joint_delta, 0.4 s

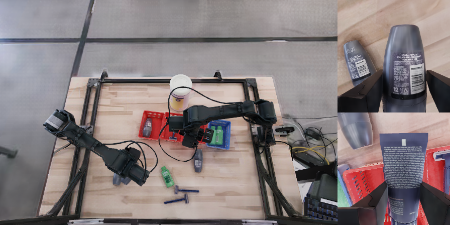R joints 0 114 93 -70 0 -71, 4 -91 105, 1 -1 -100, 32 95 0, 31. L joints -30 102 75 -63 0 -94, -164 189 91, 0 0 -100, -43 -90 0, 44. Camera -302 3 1050, 41 1 -91, 0 -100 -1

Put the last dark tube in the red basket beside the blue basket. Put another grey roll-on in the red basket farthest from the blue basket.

R467482476505503432488 L500500500500500500485
